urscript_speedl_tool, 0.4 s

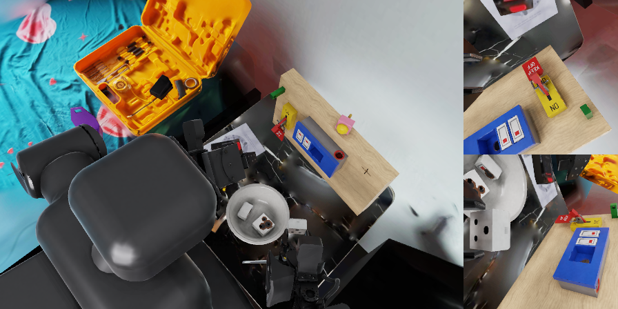R 162 967 260, 6 52 85, 100 0 -7, 43. L 43 947 467, 70 51 50, 67 -72 -19, 28. Camera 1086, 0 89 45, 100 0 0

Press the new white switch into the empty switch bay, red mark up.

speedl(in_tool([0.106, -0.003, 0.093, -0.64, -0.01, 0.36]), a=5) # right
rq_move(255) # right
speedl(in_tool([-0.013, -0.059, -0.038, 0.44, -0.31, -0.47]), a=5) # left
rq_move(187) # left
